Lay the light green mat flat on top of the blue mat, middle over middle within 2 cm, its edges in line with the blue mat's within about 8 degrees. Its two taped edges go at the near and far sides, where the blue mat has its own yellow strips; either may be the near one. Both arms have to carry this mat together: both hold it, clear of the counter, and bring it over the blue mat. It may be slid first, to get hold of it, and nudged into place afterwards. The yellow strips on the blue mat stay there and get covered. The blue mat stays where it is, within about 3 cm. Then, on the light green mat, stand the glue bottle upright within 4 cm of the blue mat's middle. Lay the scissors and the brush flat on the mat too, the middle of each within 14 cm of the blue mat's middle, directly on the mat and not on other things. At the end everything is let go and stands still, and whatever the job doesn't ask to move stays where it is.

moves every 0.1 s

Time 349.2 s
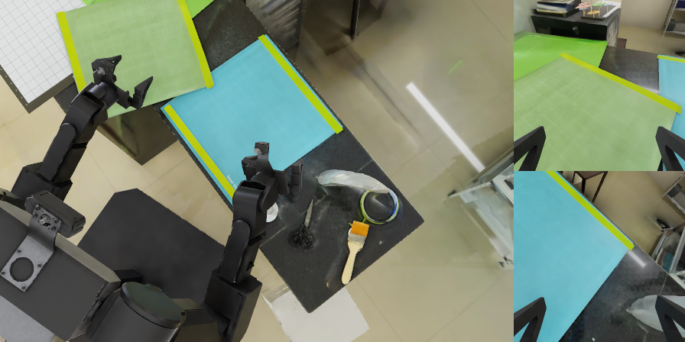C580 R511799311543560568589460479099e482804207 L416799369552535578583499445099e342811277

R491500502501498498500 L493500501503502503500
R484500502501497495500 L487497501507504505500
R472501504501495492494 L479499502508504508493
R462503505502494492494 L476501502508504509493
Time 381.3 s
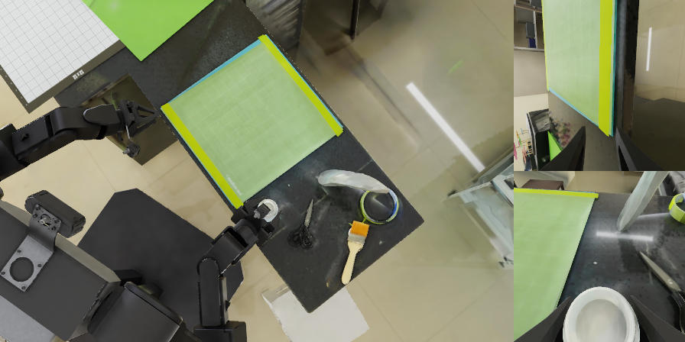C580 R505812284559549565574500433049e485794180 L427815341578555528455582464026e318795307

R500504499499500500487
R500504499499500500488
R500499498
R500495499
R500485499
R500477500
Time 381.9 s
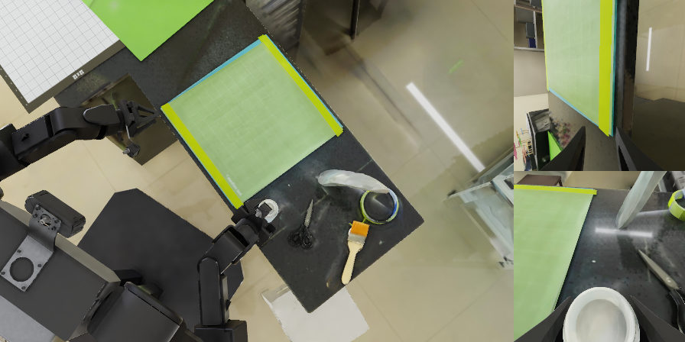C580 R505812283558553562573500432049e485794181 L427815341578555528455582464026e318795307

R499478502
R501481503503499497490
R501484503503499497490
R501486503503499497490
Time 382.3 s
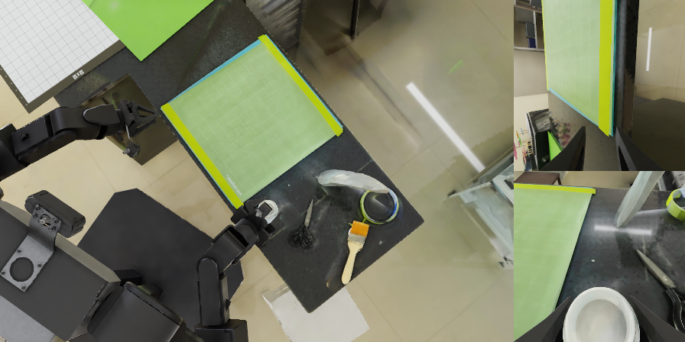C580 R505811283558553562573500432049e486794181 L427815341578555528455582464026e318795307

R501486502503499497490
R501485502503499497490
R501489502502499498490
R500494502
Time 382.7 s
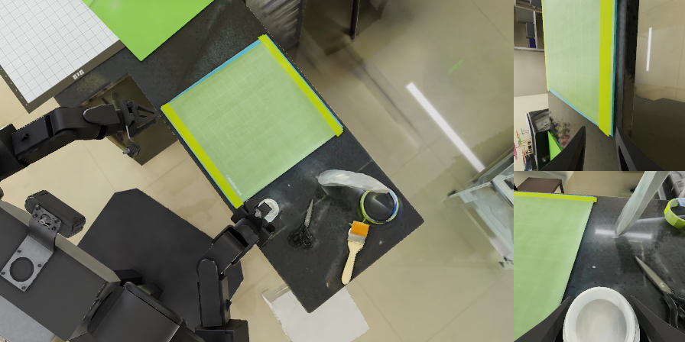C580 R505808283558551563573500432049e486794181 L427815341578555528455582464026e318795307

R500497501
hold
hold
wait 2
R498500512500498500490
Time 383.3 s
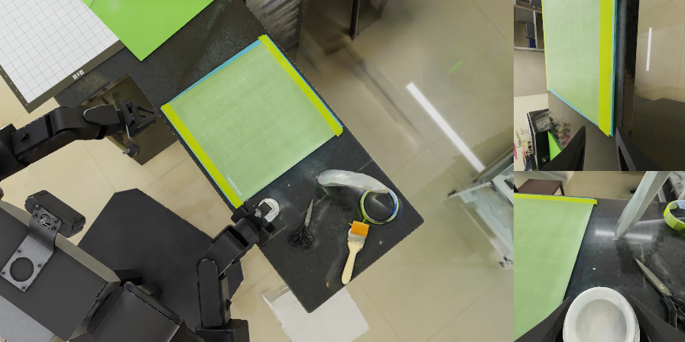C580 R505807284558550564574500432049e487794182 L427815341578555528455582464026e318795307

R495500525500497500490
R495500535501497500490
R493505538500497502490
R491508536499496502490
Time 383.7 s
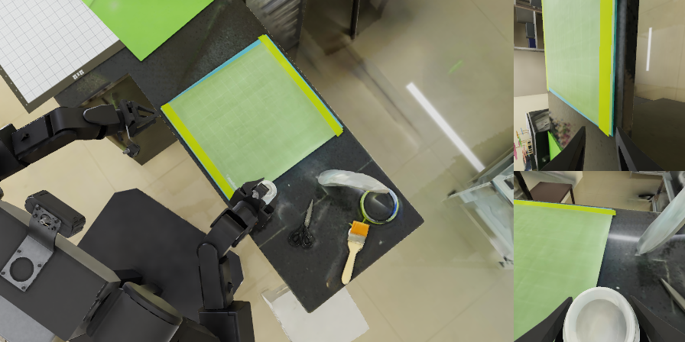C580 R503805296555549568577500437049e488797193 L427815341578555528455582464026e318795307

R493506536499496501490
R493506537499497501490
R493506537499497501490
R492506538499497501490
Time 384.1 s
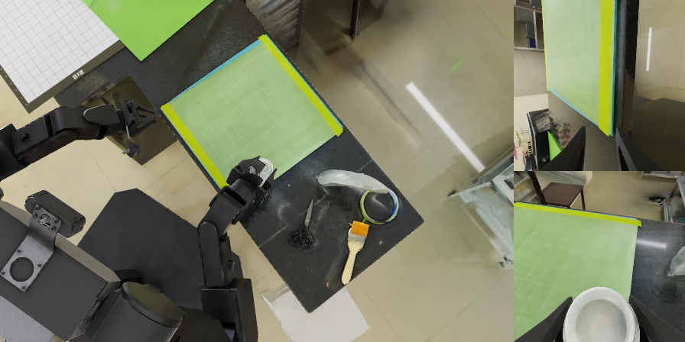C580 R500805310551549570581500441049e489800206 L427815341578555528455582464026e318795307

R493506537499496501490
R492506538499496501490
R492506537499497501490e492506533
R491507538499496502490e491505534
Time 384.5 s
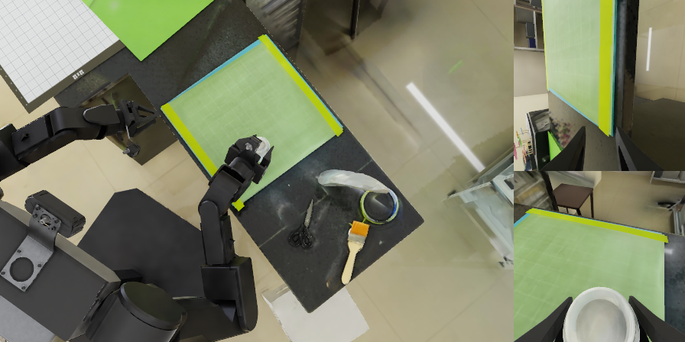C580 R498804323549548573584499445049e489801217 L427815341578555528455582464026e318795307

R491507537499497502490
R494505538499497501490
R492506538499496502490
R490508533499497503490
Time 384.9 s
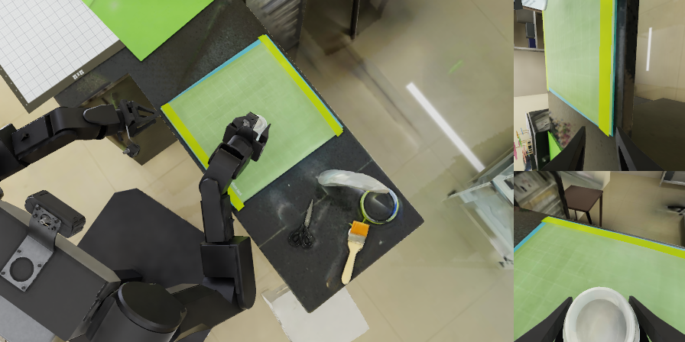C580 R496804338545548576586499450049e487801230 L427815341578555528455582464026e318795307

R493508522
R493512518498498502490
R494514516499497502490
R494514515499497502490
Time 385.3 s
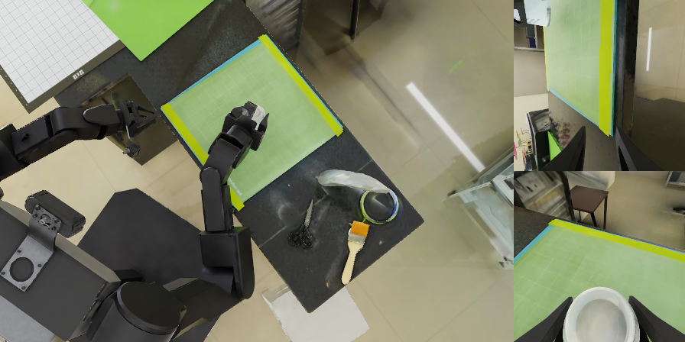C580 R495806345543548577588499452049e486800235 L427815341578555528455582464026e318795307

R494512512498498502490
R494510511499498502490
R494510508
R495512504
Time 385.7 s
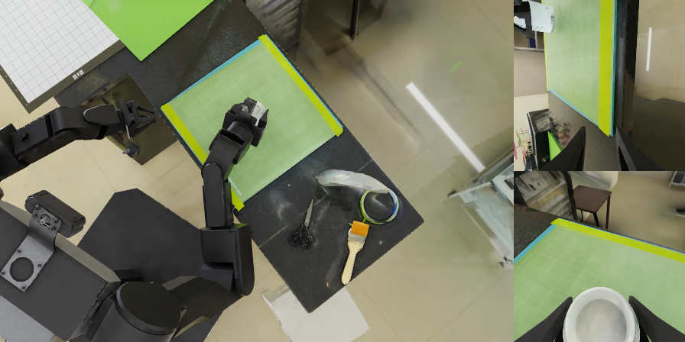C580 R495808347542548578589498454049e486800237 L427815341578555528455582464026e318795307

R494514503498499503490
R494513502498499503490
R494512502
R494511501
